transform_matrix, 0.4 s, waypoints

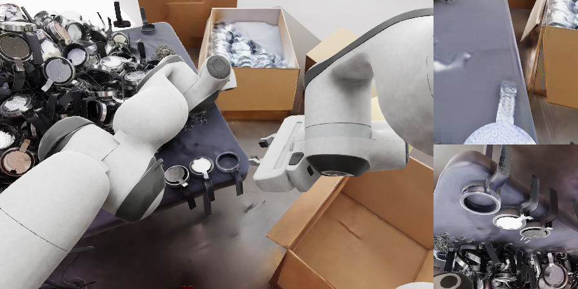R 421 -116 185, 37 73 -57, -89 46 0, 44. L 822 39 18, 57 21 -79, 29 -96 -4, 77. Camera 32 -32 696, 62 2 -78, 2 -100 -1
right matrix: -0.267 -0.888 0.374 0.421 -0.509 0.459 0.728 -0.116 -0.819 0.004 -0.574 0.185; gripper: 0.044
left matrix: 0.767 0.291 0.572 0.822 0.209 -0.956 0.206 0.039 0.607 -0.038 -0.794 0.018; gripper: 0.077

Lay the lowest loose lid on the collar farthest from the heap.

right matrix: -0.267 -0.888 0.374 0.421 -0.508 0.460 0.728 -0.117 -0.819 0.004 -0.574 0.185; gripper: 0.045
left matrix: 0.765 0.289 0.575 0.824 0.219 -0.957 0.189 0.040 0.605 -0.018 -0.796 0.011
